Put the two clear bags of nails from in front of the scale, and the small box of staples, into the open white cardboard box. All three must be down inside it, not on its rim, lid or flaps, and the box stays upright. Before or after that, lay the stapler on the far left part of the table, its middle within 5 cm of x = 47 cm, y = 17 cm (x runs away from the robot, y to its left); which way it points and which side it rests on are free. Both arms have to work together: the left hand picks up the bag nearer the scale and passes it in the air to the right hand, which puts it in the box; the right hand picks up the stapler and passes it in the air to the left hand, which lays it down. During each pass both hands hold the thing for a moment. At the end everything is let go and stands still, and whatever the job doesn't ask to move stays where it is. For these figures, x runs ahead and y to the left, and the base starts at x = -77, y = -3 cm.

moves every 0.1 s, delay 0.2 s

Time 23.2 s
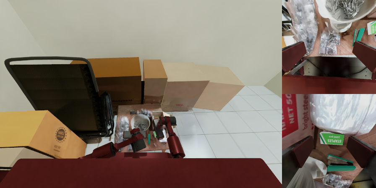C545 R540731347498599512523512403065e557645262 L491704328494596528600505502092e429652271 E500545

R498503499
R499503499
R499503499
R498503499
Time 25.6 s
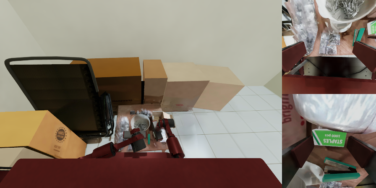C545 R538737345498599512524512404065e558646262 L491704328494596528600505502092e429652271 E500545

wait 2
R501502500
R501503500
R502502500
hold
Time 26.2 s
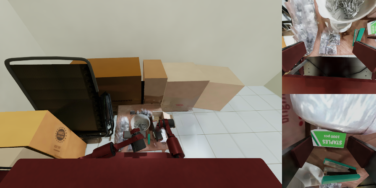C545 R538738345498599512524512404065e558646262 L491704328494596528600505502092e429652271 E500545

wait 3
R500500501500499500495
R500500500500499500495
R500500500500500500490
R500501500500500500490
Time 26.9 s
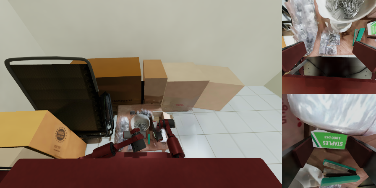C545 R538738345498599512524512404061e559646262 L491704328494596528600505502092e429652271 E500545

R500500500500499500490
R500500500500500500490
R500501500500500500490
R500500500500500500495
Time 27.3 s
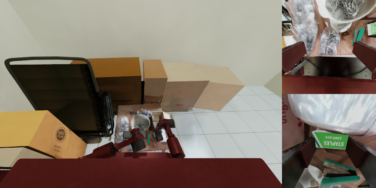C545 R538738345498599512524512404052e559646262 L491704328494596528600505502092e429652271 E500545

R500500500500500500495
R499486500500499500495
R497472499500499500505
R501466501499493499500
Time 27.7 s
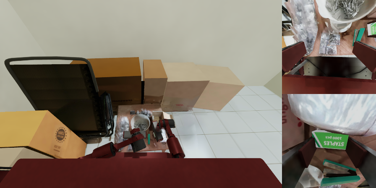C545 R539737345498599512524512404052e558646262 L491704328494596528600505502092e429652271 E500545

R500461505500486498500
R502470505500484498500
R503477508500483498500
R504480508500483497500
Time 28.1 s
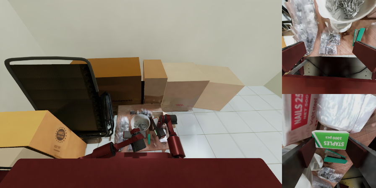C545 R539722346498599511541511409052e557645262 L491704328494596528600505502092e429652271 E500545

R505482509501483498500
R505484509500482498500
R505484510500483497500
R505485512500483498500
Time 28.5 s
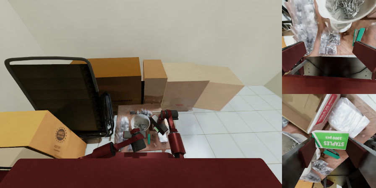C545 R540714349498599510565509424052e558645266 L491704328494596528600505502092e429652271 E500545

R506487512500483498500
R507488513501483497500
R506489514501483498500
R506489515500483498500
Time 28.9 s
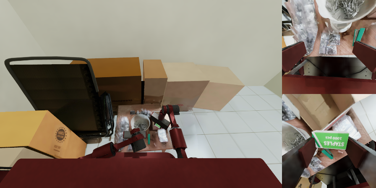C545 R542708354499599511581507441052e561644271 L491704328494596528600505502092e429652271 E500545

R507490515500483497500
R507490515500483497500
R507490515500483498500
R506489515500483498500
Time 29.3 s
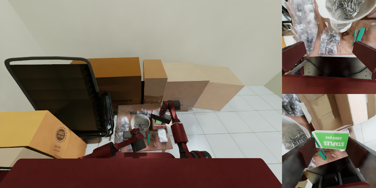C545 R545703361500599511595503469052e566642279 L491704328494596528600505502092e429652271 E500545

R506490515500483498500
R506492512500486498500
R505493509500489498500
R502496505500495499500
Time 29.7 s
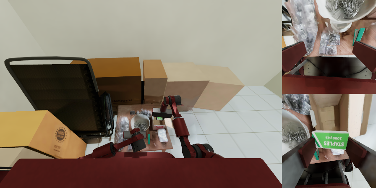C545 R547699366500599511600501491052e569641285 L491704328494596528600505502092e429652271 E500545

R501499502
hold
hold
hold
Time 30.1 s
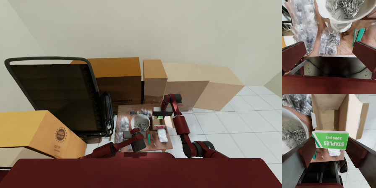C545 R548698368501599511600499498052e571640287 L491704328494596528600505502092e429652271 E500545

R500508502e501501500
R499528506e503500501
R499551507e505500503
R501563505e507500504
R502565499e507500505
R502555495e506500504
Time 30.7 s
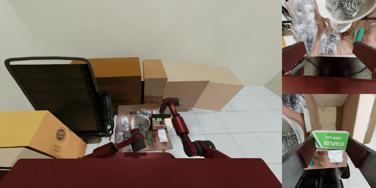C545 R548713370501599511600499498052e572639288 L491704328494596528600505502092e429652271 E500545

R502534494e504500502
R501513497e502501500
R500502500
hold
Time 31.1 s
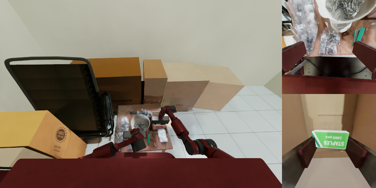C545 R548733368501599510600499498052e574639290 L491704328494596528600505502092e429652271 E500545

hold
hold
R500501499500500501514
R500501500500500501511
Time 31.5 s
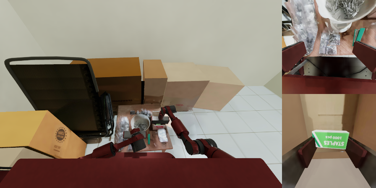C545 R548733369501599510600499498052e574639290 L491704328494596528600505502092e429652271 E500545

hold
hold
hold
hold
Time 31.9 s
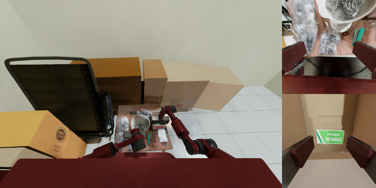C545 R548733369500599511600500498063e574639290 L491704328494596528600505502092e429652271 E500545

R500485500
R500471500
R499459499501499500500
R499450499502498501500
R496461497506494505500
R494474495510490509500
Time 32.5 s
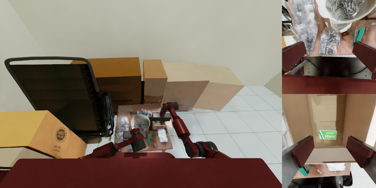C545 R549718370500599512600500499063e574642286 L491704328494596528600505502092e429652271 E500545

R494482494511489510500
R495488493510490509500
R494491493510490509500
R494492494511489509500
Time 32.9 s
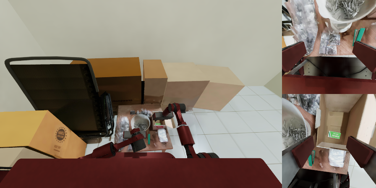C545 R546707367485596525598511515063e576648274 L491704328494596528600505502092e429652271 E500545

R494492493511489509500
R495492493511490509500
R495492493511490510500
R495493493510489510500
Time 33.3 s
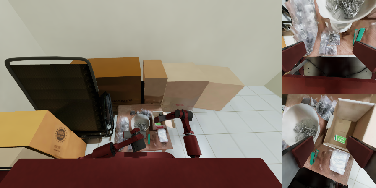C545 R543703365467587536592520534063e582654263 L491704328494596528600505502092e429652271 E500545

R495493494510489509500
R495492494511490509500
R495492494511490510500
R494492493510489510500
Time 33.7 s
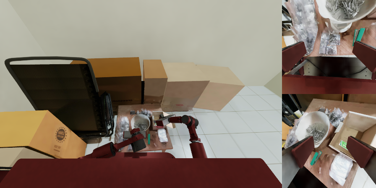C545 R540699362448575542581526553063e589657255 L491704328494596528600505502092e429652271 E500545

R495492494510489509500
R494491494511490509500
R494491494511490510500
R495492493510489510500
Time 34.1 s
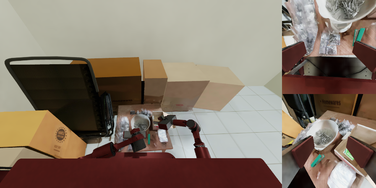C545 R537695360431559543566526571063e595659250 L491704328494596528600505502092e429652271 E500545

R495492494510490509500
R495491494510490509500
R495491494510489510500
R495491494511489510500
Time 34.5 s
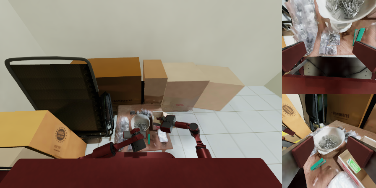C545 R534691356417541539550521584063e598659250 L491704328494596528600505502092e429652271 E500545

R494491494510489509500
R494491494510489509500
R495490494510489510500
R495490494510489510500
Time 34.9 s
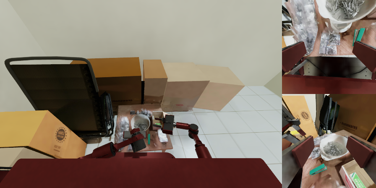C545 R532688353407523528532512594063e599658255 L491704328494596528600505502092e429652271 E500545

R496492496509492508500
R497495497506494506500
R498497498503496503500
hold
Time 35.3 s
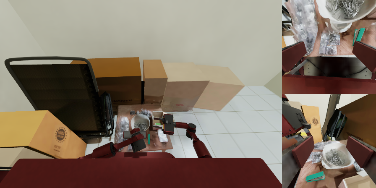C545 R529684350401506515516500599063e599656264 L491704328494596528600505502092e429652271 E500545

hold
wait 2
L501503501e502499501
L504509503499500502500e506497503
L507517505498500503500e511495505
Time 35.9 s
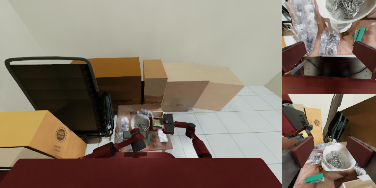C545 R529684351401505515515500599063e599655266 L491704328494596528600506502092e430652271 E500545

L509523507498501503500e513493507
L509528507498501504500e516491508
L508530506497500505500e519489509
L507531504497500505500e520488509
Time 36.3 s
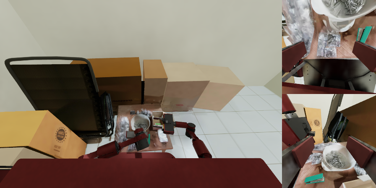C545 R529684351401505515515500599063e599655266 L494713330490596525599510501092e434650273 E500545

L505529503497500504500e518488508
L502527501497500504500e517489507
L501522499497500503500e515490506
L501516499497500502500e511492505
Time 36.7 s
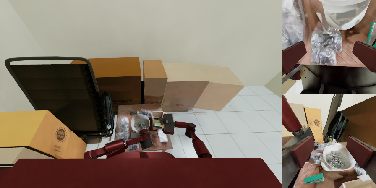C545 R529684351401505515515500599063e599655266 L496726332483596521598518500092e442645277 E500545

L500509499e507495503
L500502500e502498501
hold
hold
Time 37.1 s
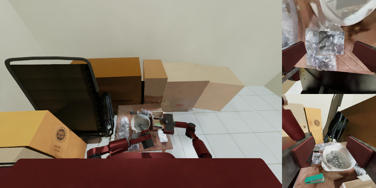C545 R529684351401505515515500599063e599655266 L496732331480596517598520500092e446642278 E500545

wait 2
R500500500500500500523 L500502500500500501477
R500500500500500500523 L500503500500500501477
L501502501500500500494
L501503501e508502487
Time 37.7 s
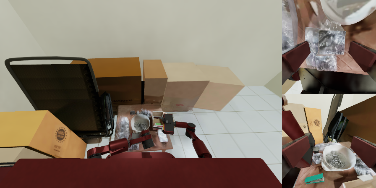C545 R529684351401505515515500599086e599655266 L496733331479596517598521500072e447642278 E500545

L500503500e510503484
L502504497
L501503500
hold
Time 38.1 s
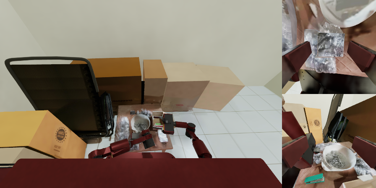C545 R529684351401505515515500599086e599655266 L496733332480596518598521500071e449642275 E500545

L500502500e505501493
L500503500e506500492
L501503499
L501503500
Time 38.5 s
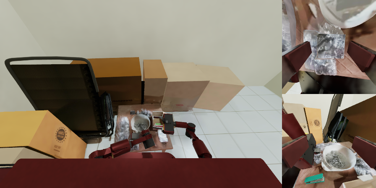C545 R529684351401505515515500599086e599655266 L496735332480596518598521500071e451642274 E500545

L500503500
L500503500
L500503500
L500503500
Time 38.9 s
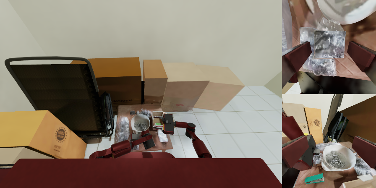C545 R529684351401505515515500599086e599655266 L496736332480596517598521500071e452641274 E500545

L500500500
L500500500
hold
hold
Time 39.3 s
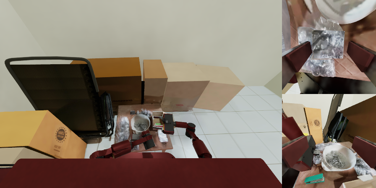C545 R529684351401505515515500599086e599655266 L497736332480596517598520500070e452641274 E500545

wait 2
L500500500500500500495
L500500500500500500495
L500500500500500500490
L500500500500500500490
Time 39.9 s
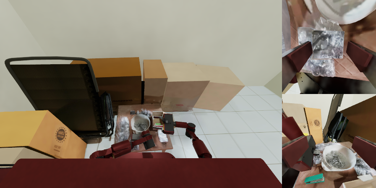C545 R529684351401505515515500599086e599655266 L497736332480596517598520500067e452641274 E500545

L500501500500500500490
L500500500500500500490
L500500500500500500490
L500501500500500500490
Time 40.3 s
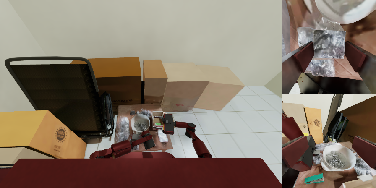C545 R529684351401505515515500599086e599655266 L497736332480596517598520500055e452641274 E500545

L500500500500500500495
L500500500500500500495
L500493500500500500495
L500485499500500500505
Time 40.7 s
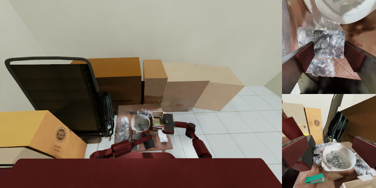C545 R529684351401505515515500599086e599655266 L497736332480596517598520500053e452641274 E500545

L501471498500500499500
L501460497500500498500
L505464501499500490500
L509472505499501483500
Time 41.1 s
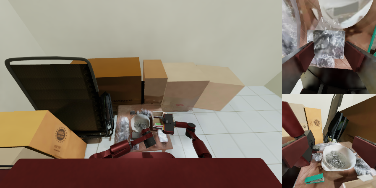C545 R529684351401505515515500599086e599655266 L498726332481597518598519500053e450643271 E500545

L509479508499501482500e486511487
L509486508498500483500e489508490
L510488508499500483500
L510488509499501482500
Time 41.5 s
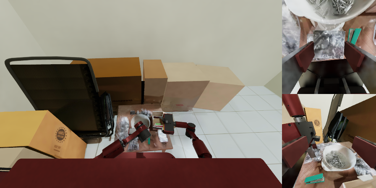C545 R529684351401505515515500599086e599655266 L502714334504599516600496498053e444648266 E500545

L509489508499500482500
L509489509499500482500
L509490508499501483500
L510489509499501483500
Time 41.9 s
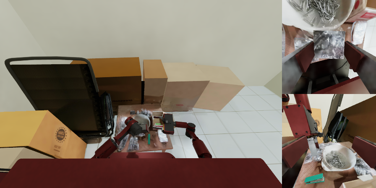C545 R529684351401505515515500599086e599655266 L506709338531594514595469498053e438651264 E500545

L510488509498500482500
L510488509498500482500
L510488509499500482500
L509488510499500482500
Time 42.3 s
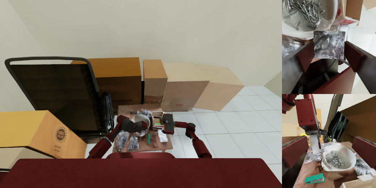C545 R529684351401505515515500599086e599655266 L511705341555582512583444498053e433653264 E500545

L509489509499501482500
L509488510499501482500
L510487509498500482500
L511487509498500482500
